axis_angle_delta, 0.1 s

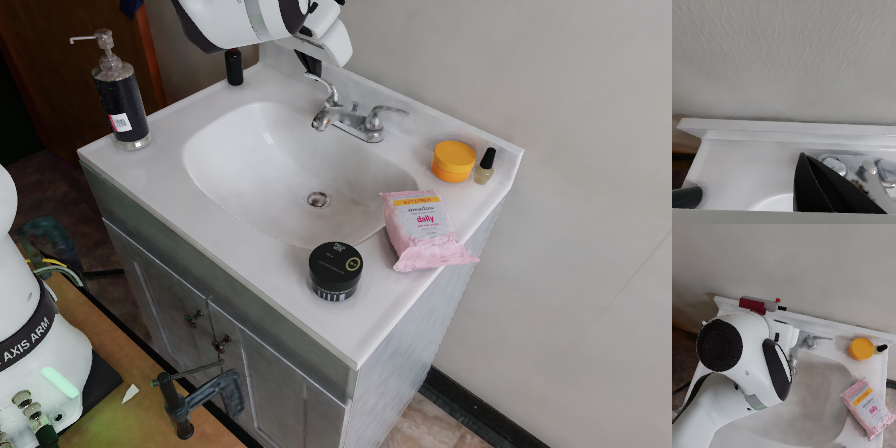R 663 81 69, 47 -3 -88, -4 -100 1, 0. Camera -24 -429 527, 59 37 -72, 59 -81 6

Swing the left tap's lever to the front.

position: -3.3 -1.2 0.1; rotation: 0.50 0.75 -0.44 0.3
